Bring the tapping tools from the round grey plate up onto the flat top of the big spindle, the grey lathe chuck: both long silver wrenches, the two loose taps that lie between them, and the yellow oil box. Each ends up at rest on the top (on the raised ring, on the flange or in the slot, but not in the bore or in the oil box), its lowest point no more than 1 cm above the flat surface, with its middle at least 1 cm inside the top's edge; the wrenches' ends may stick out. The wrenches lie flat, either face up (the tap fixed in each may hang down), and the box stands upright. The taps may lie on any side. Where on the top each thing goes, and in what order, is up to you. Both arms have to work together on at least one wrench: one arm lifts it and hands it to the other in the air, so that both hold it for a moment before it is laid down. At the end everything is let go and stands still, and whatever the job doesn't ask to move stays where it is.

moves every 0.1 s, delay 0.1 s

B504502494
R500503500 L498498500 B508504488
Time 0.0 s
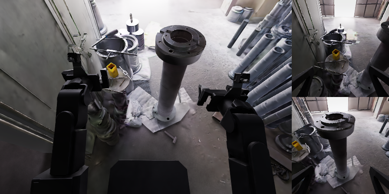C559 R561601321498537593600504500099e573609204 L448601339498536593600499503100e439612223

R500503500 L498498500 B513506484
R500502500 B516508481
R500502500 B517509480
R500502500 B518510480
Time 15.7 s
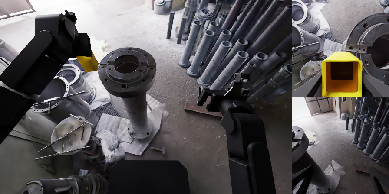C560 R561595317499537593600504500099e573604200 L440590351497591541600499510050e398566272

L521493523500496502490e515478533
L531497524
L530499523499498501490
L527501523499496500490
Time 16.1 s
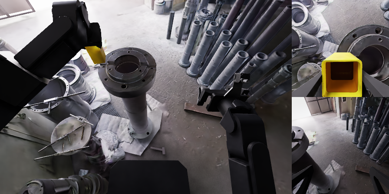C560 R561595317499537593600504500099e573604200 L451587360495591541599499514050e405558286

L525501525500496501490e525482528
L525501525500497501490e524478528
L523499525500497503490
L524500525500496501490
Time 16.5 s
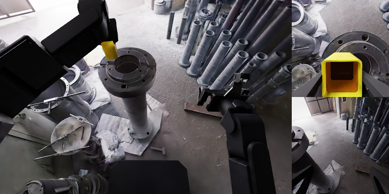C560 R561595317499537593600504500099e573604200 L463587368494591540598499518050e417554296

L524501522500497501490
L518501519500497501490e523482518
L511500517500497502490e517479516
L503496515501497504490
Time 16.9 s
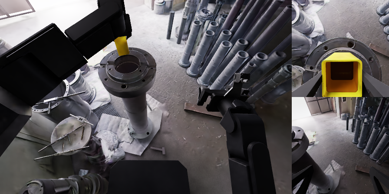C560 R561595317499537593600504500099e573604200 L473588374494592540598498519050e426552301

L501503509501497501490
L499508504
L495510502e498495501
L495509502e498492502
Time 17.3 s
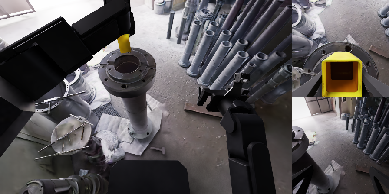C560 R561595317499537593600504500099e573604200 L475589377493591541598498521050e430549304

L491509501499499503490
L489504505501498502490
L489506504
L490506502
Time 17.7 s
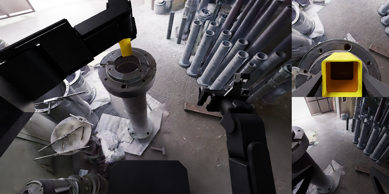C560 R561595317499537593600504500099e573604200 L476592376492591541598499521050e430549304

L490503502
L491502502e496494501
L491502502e496494501
L491504500
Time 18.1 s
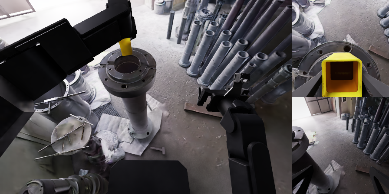C560 R561595317499537593600504500099e573604200 L476592377493591542598498521050e430548304

L491503501
L494502501
L494501501
L494502500
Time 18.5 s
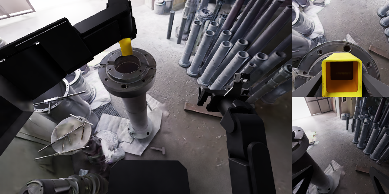C560 R561595317499537593600504500099e573604200 L476592377493591541598498521050e430548304

L494502501
L494501501
L494501501
L495501500
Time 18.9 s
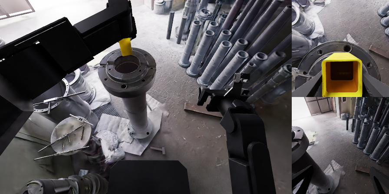C560 R561595317499537593600504500099e573604200 L476592377492591541598499521050e430548304

L495501500
L496500500
hold
hold
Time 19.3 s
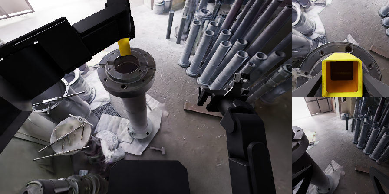C560 R561595317499537593600504500099e573604200 L474592377491591541598500522050e430547304

L504499500
L504499500
L503499500
L503500499
L503499500
L503499500
L503499500
L503499500
L503499500
L503500500500501500525
L502500499500501500525
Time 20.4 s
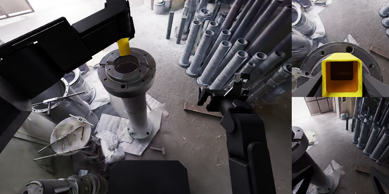C560 R561595317499537593600504500099e573604200 L474592377491591541598500522051e429547304

L501500500500500500522
hold
hold
hold
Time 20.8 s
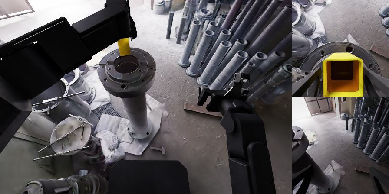C560 R561595317499537593600504500099e573604200 L474593377491591541598500522073e429546305

hold
L501488497
L501476494
L502459488
L496442487503503501500
L485457482502507501500e467462497
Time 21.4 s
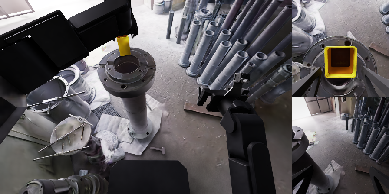C560 R561595317499537593600504500099e573604200 L475582372492592537598499522073e425541305

L479479478501509501500e461473489
L471495473499508502500
L473500472499508501500
L477501470498510500495
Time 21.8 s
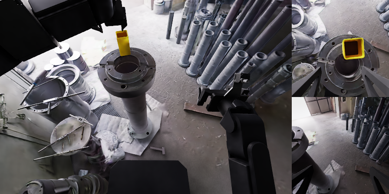C560 R561595317499537593600504500099e573604200 L466574366494592540599500514073e413532302

L477503468497510499495e462489477
L474501469498509499491e463485475
L470497472499509502494
L474496473499508501491
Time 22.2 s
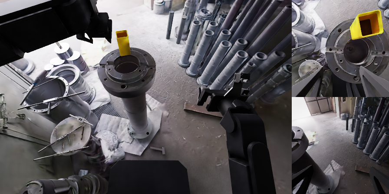C560 R561595317499537593600504500099e573604200 L455577353500594535600500499062e398530291

L477498472499508500494
L477503471498509500490
L475507471498509500494e471489468
L475513471497509500491e474490469
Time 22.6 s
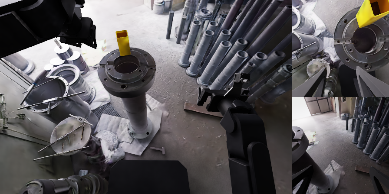C560 R561595317499537593600504500099e573604200 L447577343506594533599498487050e387527281

L473515472497509502494
L477518475498508501490
L479524473496508501494
L481527474496508501500
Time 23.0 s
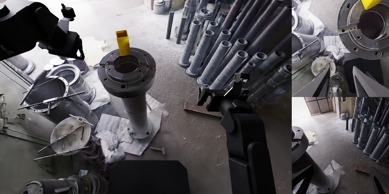C560 R561595317499537593600504500099e573604200 L439582336508595530597500475039e379525271

L481528477497507501500
L481531477496507501500
L480531478496507501500
L479531479496506502500
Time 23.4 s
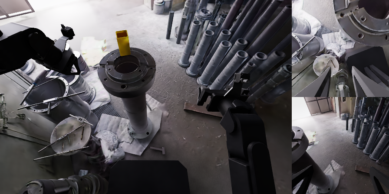C560 R561595317499537593600504500099e573604200 L433593327512596526592499460038e375526263

L476533480496505503500
L477532481497506503500
L476532480496506503500
L475532480496506503500
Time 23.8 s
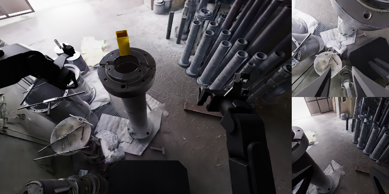C560 R561595317499537593600504500099e573604200 L428603321513597522587499452038e373527259

L475532481497506503500
L475532480497505503500
L475531480496505503500
L475531479496506503500e497507490
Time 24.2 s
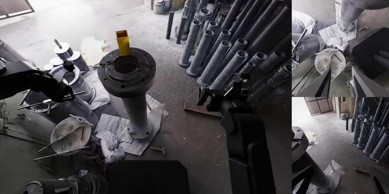C560 R561595317499537593600504500099e573604200 L422615315514597518581499442038e372528256

L475531480497506503500e498508491
L476531480497505502500
L475527484498506503500
L475529482498506504500
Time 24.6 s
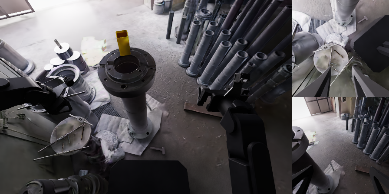C560 R561595317499537593600504500099e573604200 L415627309514598514573499432038e372531254

L475533477496506504500
L477532478496506503500
L478531481497506503500
L479531479497507503500
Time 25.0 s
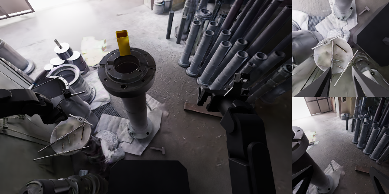C560 R561595317499537593600504500099e573604200 L406638301511599511566500425038e372533254

L481532479497507503500
L485533480497507503500
L488533481497508502500
L488533480497508502500
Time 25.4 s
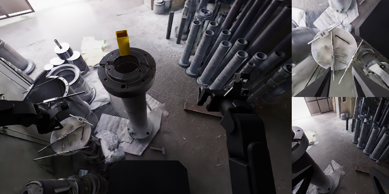C560 R561595317499537593600504500099e573604200 L399649295509599508557501418038e373537255

L484533480497508503500
L484533479497508503500
L485533480497508503500e507522501
L486533479497508502500e508523501
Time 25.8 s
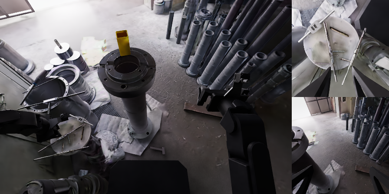C560 R561595317499537593600504500099e573604200 L393659289506600505548501412038e375542256

L486533481498506502500
L490521490498505502500
L491522487498505502500
L488527482498508502500
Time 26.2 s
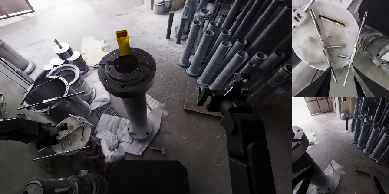C560 R561595317499537593600504500099e573604200 L388669284505600504539501408038e378549257

L486532477497508503500
L490524483498505503500
L491520487499504502500
L492518488499505501500
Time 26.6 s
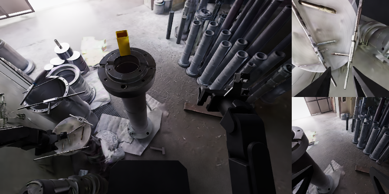C560 R561595317499537593600504500099e573604200 L383678278503600502531501405038e382555259

L493519487498505502500
L496516489498504502500
L497513491499503501500
L498511492499503501500
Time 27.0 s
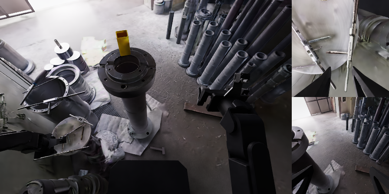C560 R561595317499537593600504500099e573604200 L380683275501600501527501404038e384559259

L498510492498503501500
L500510493499503500500
L501510494
L499510491498503501500
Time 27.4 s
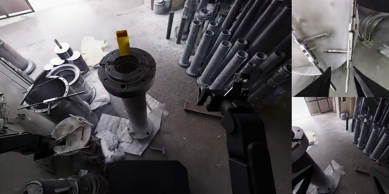C560 R561595317499537593600504500099e573604200 L379686274500600501525501403038e386562259

L500507493498503501500
L503505496
L504504497
L504504497
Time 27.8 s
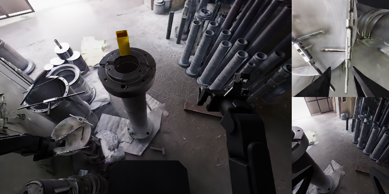C560 R561595317499537593600504500099e573604200 L377687273499600500523501403038e386563260

L505504496
L505503496
L504503497
L503502498
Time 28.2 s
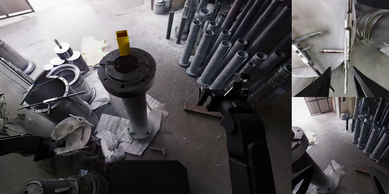C560 R561595317499537593600504500099e573604200 L378687272499600500522500403038e387563260

L502501499
hold
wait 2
L500502496
L501504493500499500500
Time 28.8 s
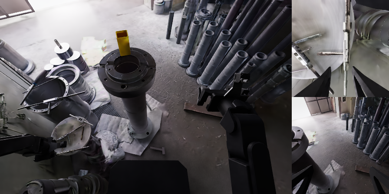C560 R561595317499537593600504500099e573604200 L379688272500600500522500402038e387564260

L500507492
L501508496
L501508500
L500506501
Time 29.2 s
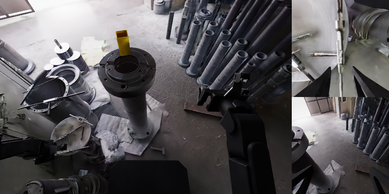C560 R561595317499537593600504500099e573604200 L379690269500600499522499402038e388566259

L498506500
L497507501
L499505501
L500504501
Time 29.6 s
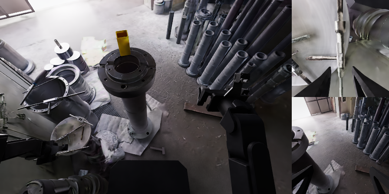C560 R561595317499537593600504500099e573604200 L379693269500600499522499403038e390569259

L499503501
L498502500
hold
hold
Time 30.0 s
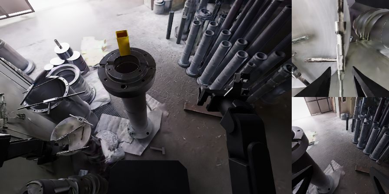C560 R561595317499537593600504500099e573604200 L379694269499600499522499403038e391570259

hold
hold
L499500501501499500462
L499500501501499500462
L500500500500499500477
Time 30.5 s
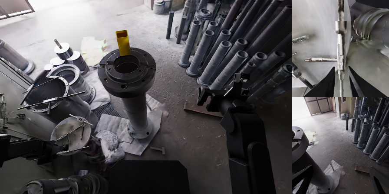C560 R561595317499537593600504500099e573604200 L379694269499600500522500403012e391570259

L500500501500499500488
L500500501500499500488
L500500501500500500488
L499497502
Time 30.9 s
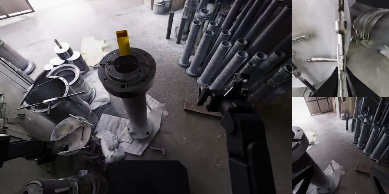C560 R561595317499537593600504500099e573604200 L379694269499600500523500403012e391569259

L498494504
L499489504
L498487502
L500475501
L493463505
L495447508502498499490
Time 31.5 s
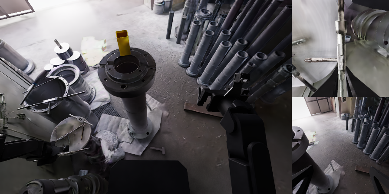C560 R561595317499537593600504500099e573604200 L380688268499600498522498402013e386562258

L501440509502496499490
L517438518502493497490
L527441526502490496490
L536446535503488496490
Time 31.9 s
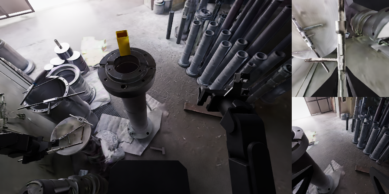C560 R561595317499537593600504500099e573604200 L381667271497600496533497406013e375546253

L536449537504486497490e488472486
L534450537504485498490e490478487
L533450535503484498490
L531451532503486498490
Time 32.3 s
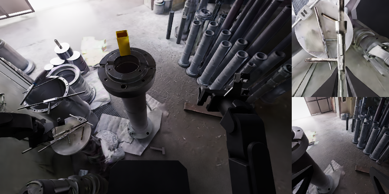C560 R561595317499537593600504500099e573604200 L394650283498600495555497417013e372537251

L531449537504485498490
L531447540504485499490
L531449537504485499490
L533450536504485499490
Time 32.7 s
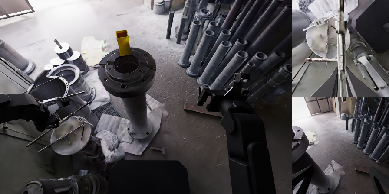C560 R561595317499537593600504500099e573604200 L404635294498600495573498431013e371534251

L536450536504487499490
L539450537504487498490
L544451538504487497490
L542456537505488497490e510508520
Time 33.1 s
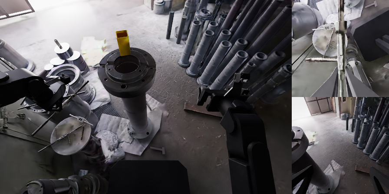C560 R561595317499537593600504500099e573604200 L413618306497600495588501453012e372532254

L538461534504489497490
L535470530503491498490
L532474530504492499490
L530480530504491498490
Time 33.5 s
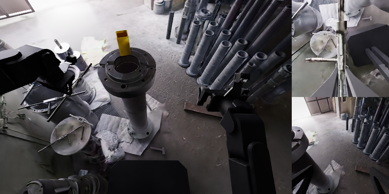C560 R561595317499537593600504500099e573604200 L427607318499600496596500472012e378536265

L528483531503491499490e519494533
L527487532503491500490e522491536
L525490531502491501490
L525497528501491500490
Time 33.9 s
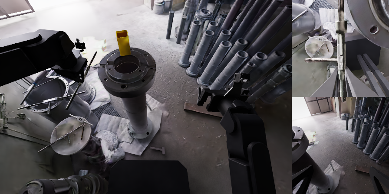C560 R561595317499537593600504500099e573604200 L437602328500600498599499485012e385536276

L526498529501491500490
L525496531502490501490e529491533
L525495532502490501490e531487533
L523494532502490502490
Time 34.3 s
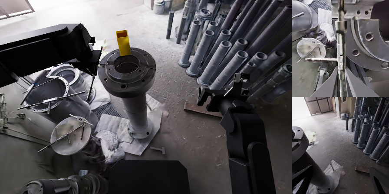C560 R561595317499537593600504500099e573604200 L448604337501600497600499500013e396538287

L521496529502490501490
L519496524501493500490
L514494522502494500490e521487517
L510493519502494500490e517484515
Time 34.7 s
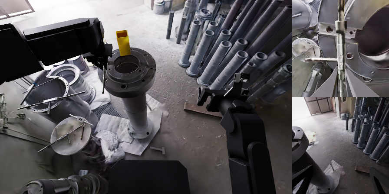C560 R561595317499537593600504500099e573604200 L458605346502600497599498513013e407537297

L502496514503498503490
L500504507
L498507502
L499506502
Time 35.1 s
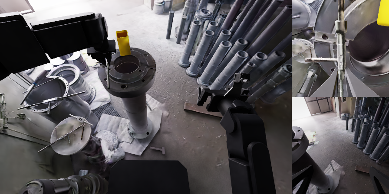C560 R561595317499537593600504500099e573604200 L458604350500600499599500516013e410535299

L501506501e502496502
L502506501e503496503
L500506500
L500503502
